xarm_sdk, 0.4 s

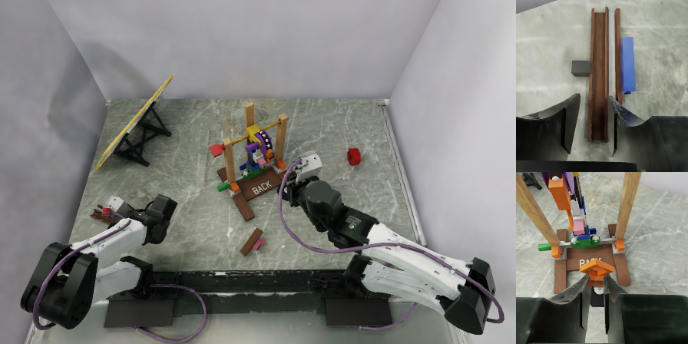R 241 -110 221, 89 36 -27, 38 -93 0, 14. L 172 385 37, 36 81 -46, 91 -41 1, 35. Camera -180 -11 963, 51 -2 -86, -1 -100 1
right.set_servo_cartesian([241.0, -110.5, 221.1, 179.0, -74.3, 23.3])
right.set_gripper_position(137)
left.set_servo_cartesian([172.5, 384.5, 37.4, 178.7, -62.4, 67.2])
left.set_gripper_position(344)

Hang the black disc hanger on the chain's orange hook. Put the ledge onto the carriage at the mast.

right.set_servo_cartesian([238.5, -84.9, 217.3, 177.9, -75.1, 31.7])
right.set_gripper_position(0)
left.set_servo_cartesian([174.3, 384.7, 40.1, 177.2, -63.0, 68.5])
left.set_gripper_position(351)
